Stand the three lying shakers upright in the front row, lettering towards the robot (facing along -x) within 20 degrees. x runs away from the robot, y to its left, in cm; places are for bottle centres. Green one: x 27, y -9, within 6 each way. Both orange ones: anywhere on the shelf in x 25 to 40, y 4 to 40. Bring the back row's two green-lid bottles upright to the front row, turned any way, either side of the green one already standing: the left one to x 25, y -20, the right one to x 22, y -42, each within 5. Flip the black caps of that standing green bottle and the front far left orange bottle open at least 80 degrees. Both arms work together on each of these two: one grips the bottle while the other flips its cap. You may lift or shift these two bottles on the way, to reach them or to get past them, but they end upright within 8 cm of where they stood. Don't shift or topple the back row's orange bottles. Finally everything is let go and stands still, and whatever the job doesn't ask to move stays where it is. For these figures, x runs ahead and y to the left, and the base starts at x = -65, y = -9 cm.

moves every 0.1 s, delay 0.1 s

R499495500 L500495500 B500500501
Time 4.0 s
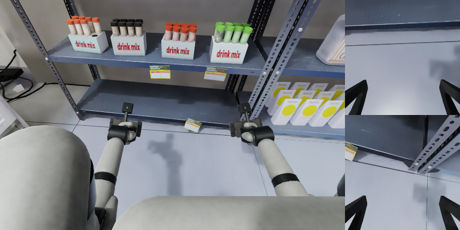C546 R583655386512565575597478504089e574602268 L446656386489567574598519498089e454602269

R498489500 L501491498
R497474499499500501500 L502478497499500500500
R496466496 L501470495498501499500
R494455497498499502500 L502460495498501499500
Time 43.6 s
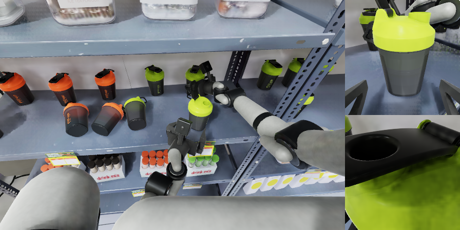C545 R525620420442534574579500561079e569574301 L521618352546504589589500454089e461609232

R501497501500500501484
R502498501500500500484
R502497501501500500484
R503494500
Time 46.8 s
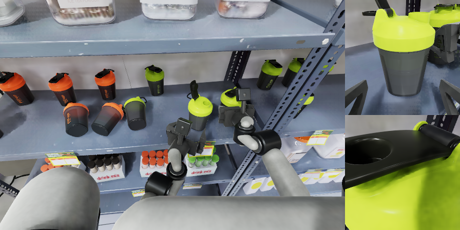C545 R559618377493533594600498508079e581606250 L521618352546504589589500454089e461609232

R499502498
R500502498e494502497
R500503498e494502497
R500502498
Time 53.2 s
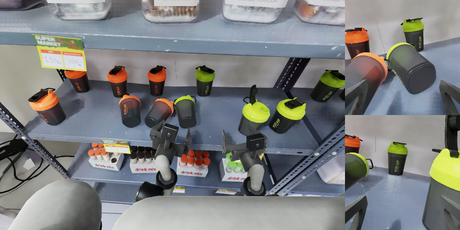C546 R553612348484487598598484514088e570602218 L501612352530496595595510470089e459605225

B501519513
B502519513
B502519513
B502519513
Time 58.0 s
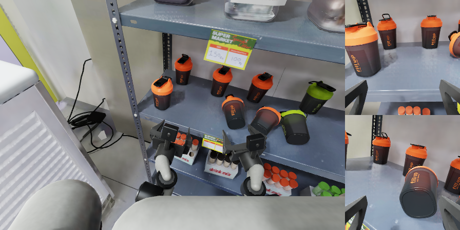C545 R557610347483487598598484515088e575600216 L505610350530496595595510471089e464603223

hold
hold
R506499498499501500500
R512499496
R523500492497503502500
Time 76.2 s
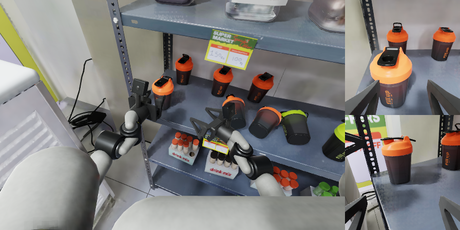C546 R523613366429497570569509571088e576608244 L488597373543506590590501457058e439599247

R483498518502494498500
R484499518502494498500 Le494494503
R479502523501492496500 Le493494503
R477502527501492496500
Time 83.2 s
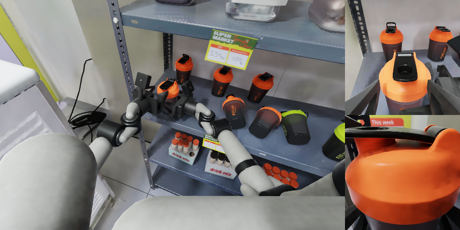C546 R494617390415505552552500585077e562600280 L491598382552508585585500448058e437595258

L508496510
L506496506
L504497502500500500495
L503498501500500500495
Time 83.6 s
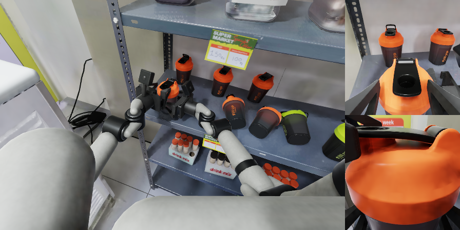C546 R494617390415505552552500585077e562600280 L493598385552507585585500448056e439596261

L503498500500501500494
L502497500500501500494
L501498500500500500494
L501498500500500500494
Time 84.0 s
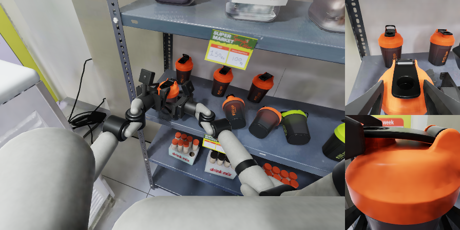C546 R494617390415505552552500585077e562600280 L493598385552507585585500448046e439596261

L501499500500500500494
L501499500500500500494
L500499500500500500494
L500499500500500500494
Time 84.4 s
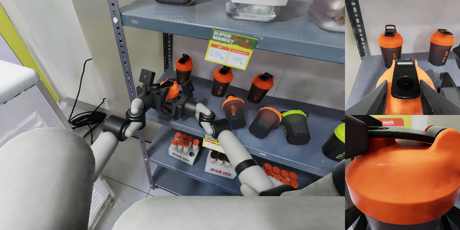C546 R494617390415505552552500585077e562600280 L494598385552507585585500448037e439596261

L500500500500500500494
L500499500500500500494
L500499500500500500494
L500499500500500500495
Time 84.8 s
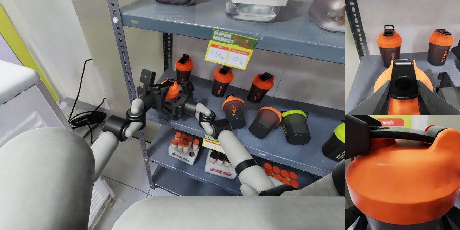C546 R494617390415505552552500585077e562600280 L494598385552507585585500447032e439596261

L500499500500500500495
L500498500500500500507
L500497500
L501494501
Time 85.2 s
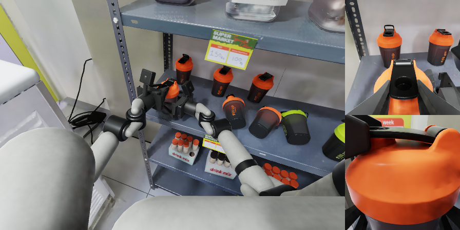C546 R494617390415505552552501585077e562600280 L494598385552507585585500447032e439596262

L501490501
L503483504499500501500
L503478506
L505473511499500501500
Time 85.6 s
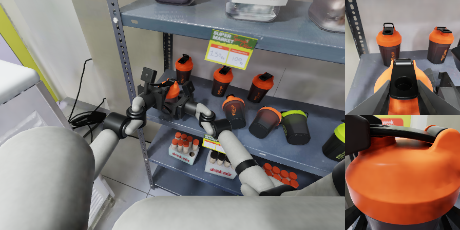C546 R495617390415505553553500585077e563600280 L495597385552512584585500447032e439595264

R498500499 L507470514499500502500
R497500497 L509467518498500503500
R493500494 L509468521497499503500
R491500493 L511474523495499504500
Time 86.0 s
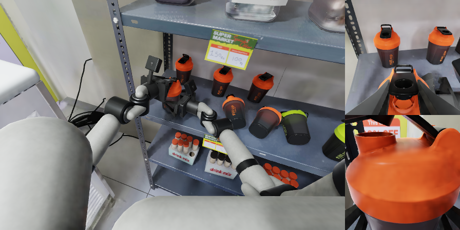C546 R496617392416505554554501584077e563600280 L498590390552521583585501447033e440591272

R493501495 L512484522493499505500
R496501496 L510489521493499505500
R497499497 L509492519493499505500
R498499499 L506493513495499503500
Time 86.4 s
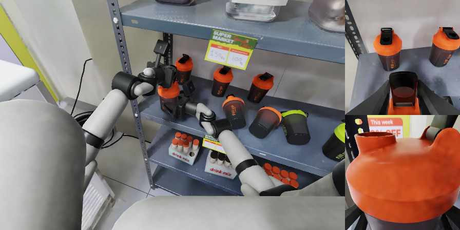C546 R495617390415505552552501585077e563600280 L502588398549535580585501447033e443586283

L504491509498500502500
L503493505
L502492503
L502491503501500499530
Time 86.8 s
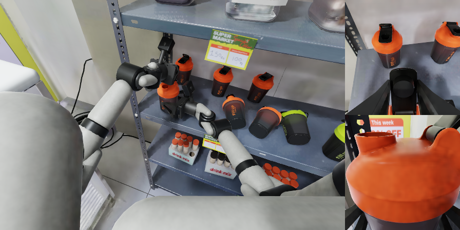C546 R495617390415505552552501585077e563600280 L503589399548539579585501447032e444583287

L502491503501500499530
R502499502 L501493502501500499518
R503499503 L499497501
R503499502 L499499500
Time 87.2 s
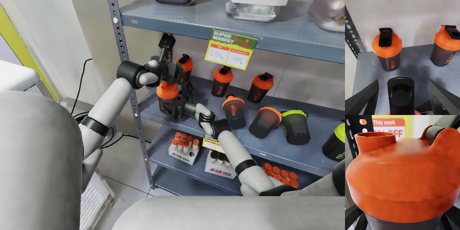C546 R494617389414505551551501586077e562600280 L504587400548538579585502447061e445583287

R502498501
R502499501
R501499501 L498498497
L496498493
L490499485
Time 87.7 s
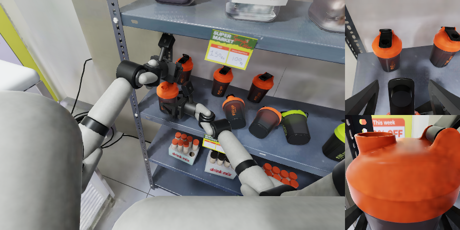C546 R494617390414505551552501586077e562600280 L503585399549537579585501447061e443583286

L486502479
L487505482
L491505485
L493502487
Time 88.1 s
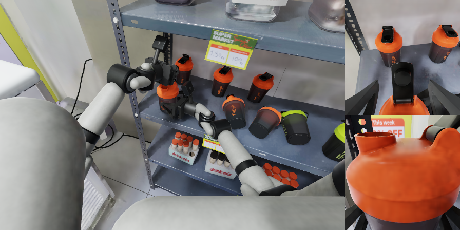C546 R494617390414505552552501586077e562600280 L499585393549536579585501447061e440585281

L492502488
L493503490e498505490
L495503491e499505492
L498502492
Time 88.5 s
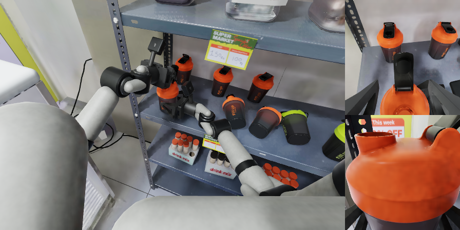C546 R494617390415505552552501586077e562600280 L496585389548537580585501448061e438586278

L498501492
L495502492
L496503492
L499503494
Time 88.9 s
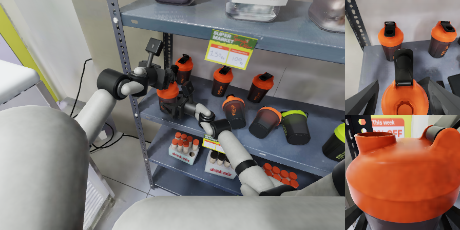C546 R494617390415505552552501586077e562600279 L495585387548536580586501448061e437587276

L500502497
L500501498
L500501498
L500501498
L500501498
L501500498
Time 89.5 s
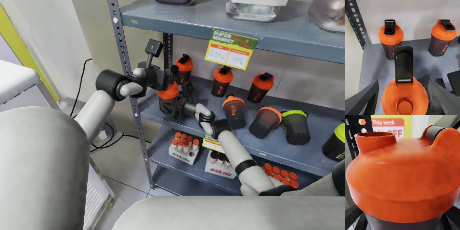C546 R494617390415505552552501586077e562600279 L495585387548537580585501448061e437587276

hold
hold
hold
R500499500499500500514
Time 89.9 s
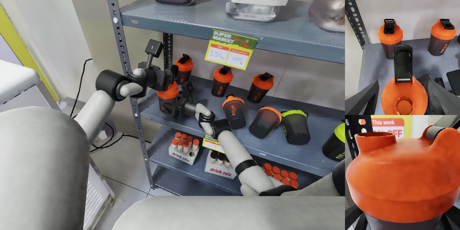C546 R494617390415505552552501586077e562600279 L495585387548537579585501448061e437587275

R500499500500500500513
R501498501500500500511
hold
hold
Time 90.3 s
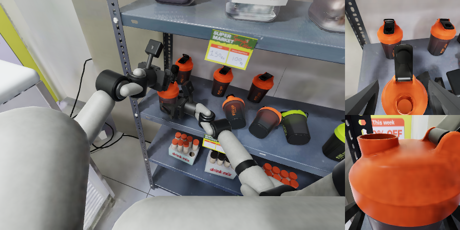C546 R494617390415505552552501586089e563600279 L495585387548537579585501448061e437587275

hold
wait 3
R503499498
R505499496
R515498490 L498502496499499500500
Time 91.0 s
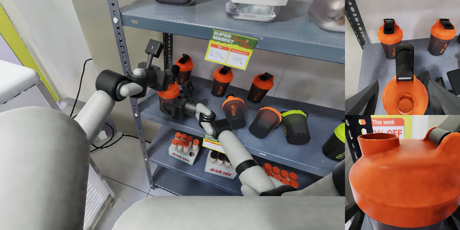C546 R495616389415505552552500586089e564601278 L495585387548537579585501448061e437587275

R523499484 L496504492498499499500
R529499480502501501500 L491509487495497499508
R530496478504501501500 L488514484493495500508
R523496480503500501500 L491513485495496499500
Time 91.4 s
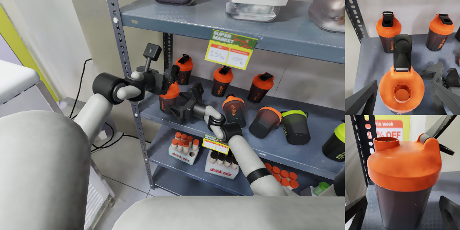C546 R505614383415502553553498585089e570603271 L493589381547542578586497450068e436589272

R521489481506501502500 L492518484493496498508
R521482479510501503500 L491524482491496498508
R519484481509501503500 L494522484492497498500
R516484482509502503500 L497525486491497497515e514515488
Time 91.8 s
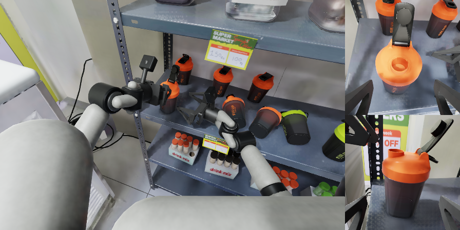C546 R514608376417493555555490583089e575606262 L491598374546549575588488454076e438593266

R514480482510502503500 L498525489490496497514e518516490
R513480484509502503500 L501523490492497496508
R508490491505501501500 L500512496496498497500
R505491492504501501500 L498512498496498498500
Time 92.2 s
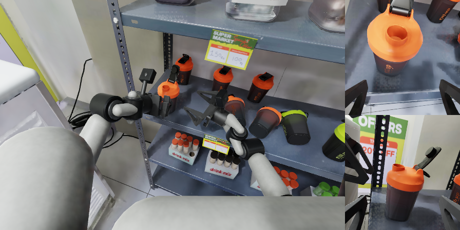C546 R518602371418484555557482580089e576607256 L491607370546555570588480458089e442597263

R506489492505501502500 L499512498496498498500
R507488492505502502500 L499513498495498498500e514508497
R506492494504501501500 L500511498496498498500e515509497
R505492495503501501500 L500507500498498498500
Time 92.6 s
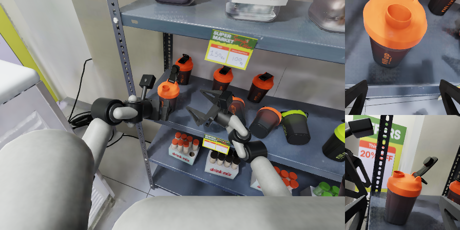C546 R520597368419479555559478578089e577607254 L492611368547558567588475460089e444599262

R505494496502501501500 L499507500498498499500
R504493496503501501500 L498507500497498499500
R505494496503501501500 L498507500497498499500
R505493496503501501500 L498507500
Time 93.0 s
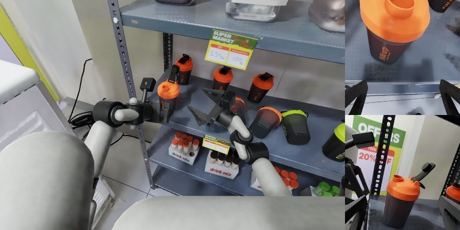C546 R521595366420476555560475576089e577607252 L492614367547559565588472461089e446601261

R503495497 L498505501
R502497499 L498502502e508503500
R502498500 L498500502e508503501
R502498500 L499499502
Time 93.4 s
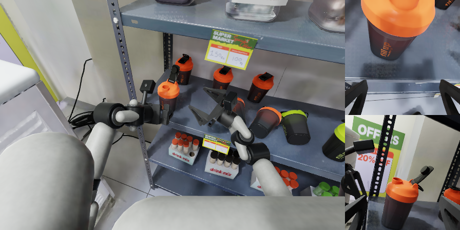C546 R522594366420475555560474576089e577608252 L492616367547560565588472462089e448602260

R501498499 L499498502
R502498499 L499498502
R501499500 L498498502
L498498502
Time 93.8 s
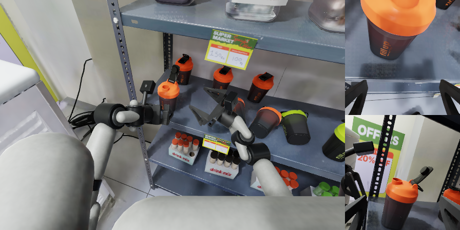C546 R522594366420475555560475576089e577608252 L492616367547560565588472463089e448602260

L499498501
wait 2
B498496500
B497491500
B496486500
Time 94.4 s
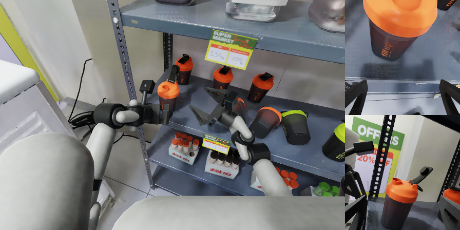C546 R522594366420475555560474576089e578608251 L492616367546560565589472463089e449602260

B495483500
B494482500
B494482500
B494482499
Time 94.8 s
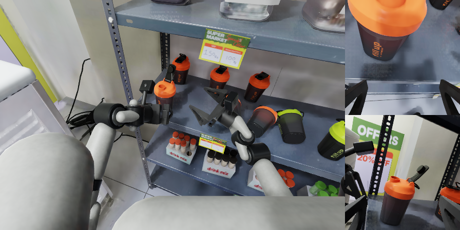C546 R523593367421475556561474575089e577606252 L493614369547560565588472462089e448601263

B494482499
B494482500
B494482500
B495482500
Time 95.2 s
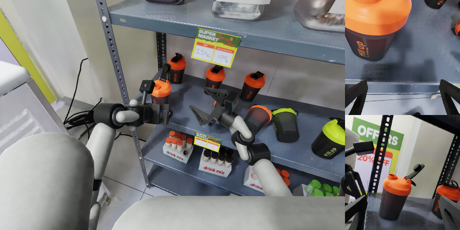C546 R523594366421475556561474575089e576607251 L492615368547560565588472462089e448602261

B495482500
B495482500
B495482500
B494482500
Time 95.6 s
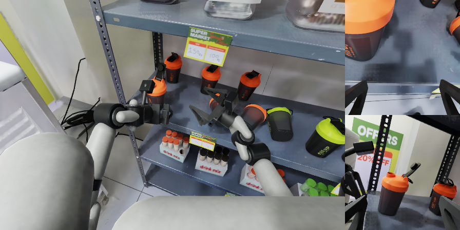C546 R524596360420475555560474575089e579610245 L494618361547560565588472463089e451604255

B494482500
B495482500
B495482500
B495482500
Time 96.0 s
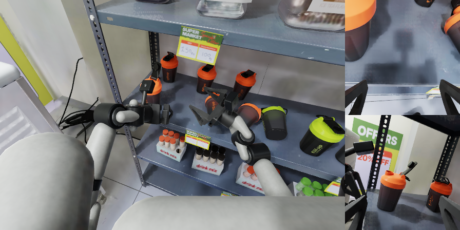C546 R525595362420475554559474576089e582608249 L495616363546560566589472464089e453603256

B495482500
B495482500
B495481500
B495481500
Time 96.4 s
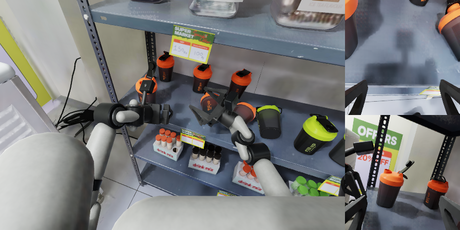C545 R520594365421475556561474575089e574607250 L490615367547560565588472462089e445602260

B495481500
B495482500
B495482500
B495482500
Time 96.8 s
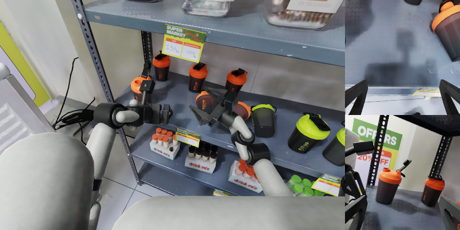C546 R526590365421475555561474575089e580603250 L496611367547560565588472463089e452598260

B495482500
B495482500
B495482500
B495482500
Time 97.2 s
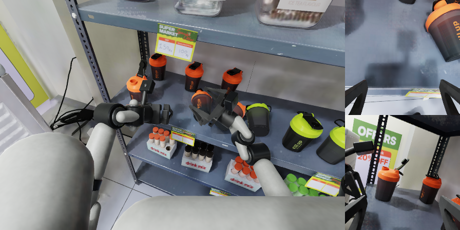C546 R521592362421475556562474574089e573606247 L490614364548560564588472461089e445600258

B495481500
B495481500
B495481500
B495482500
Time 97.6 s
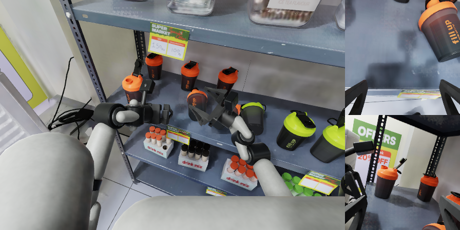C546 R523594364420475555560474576089e577607250 L492616366546560565588472463089e449602259

B495482500
B495482500
B495482500
B495482500
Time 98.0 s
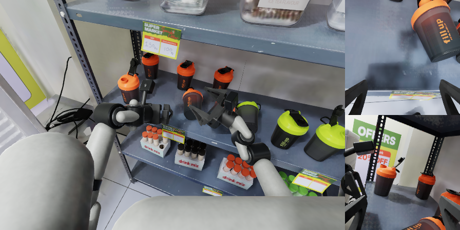C547 R526596357421475556561474575089e579610243 L495618359547560565588472462089e451604253

B495482500
B495482500
B495481500
B495481500
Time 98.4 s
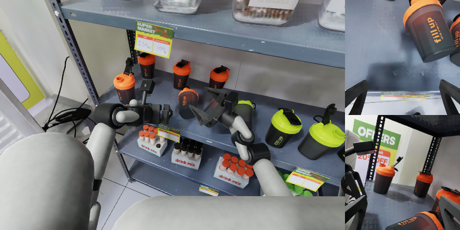C546 R521591364421475556561474575089e574605249 L490613366547560565588472462089e446599259

B495481500
B495482500
B496482500
B496482500
